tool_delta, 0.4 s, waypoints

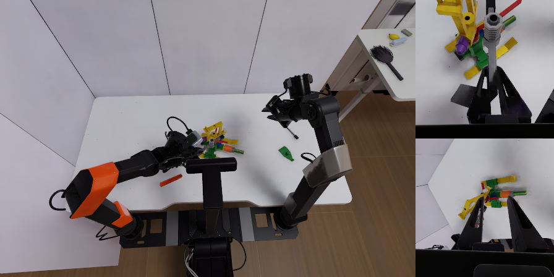R 220 643 465, -35 79 50, 68 58 -44, 30. L -20 763 371, 60 64 48, 62 1 -78, 10. Camera 921, 1 87 49, 100 -1 0

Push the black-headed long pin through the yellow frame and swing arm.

R547544514489504552499 L500500500500500500490
